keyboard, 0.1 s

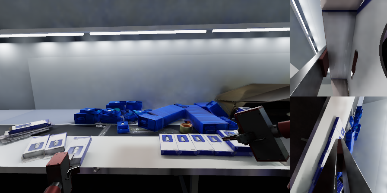R 310 256 492, -50 50 71, -29 -87 40, 0. L -326 373 538, -18 1 98, 0 100 -1, 28. Base. Camera 432, 0 18 98, 100 1 0

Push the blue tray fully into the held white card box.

L> d4 r7 s1 e3 x4
